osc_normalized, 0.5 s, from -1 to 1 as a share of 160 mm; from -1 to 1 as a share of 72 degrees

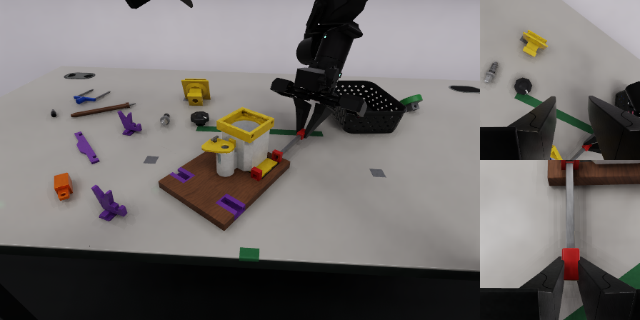R 359 -122 30, -42 28 -86, 59 81 -3, 14. L 355 79 265, 69 -10 -72, 33 -84 44, 30. Camera -110 -2 301, 80 2 -60, 4 -100 2

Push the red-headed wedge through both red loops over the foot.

[-0.123, 0.089, -0.004, 0.000, 0.000, 0.000, 1.00, 0.000, 0.000, 0.000, 0.000, 0.000, 0.000, 0.26]
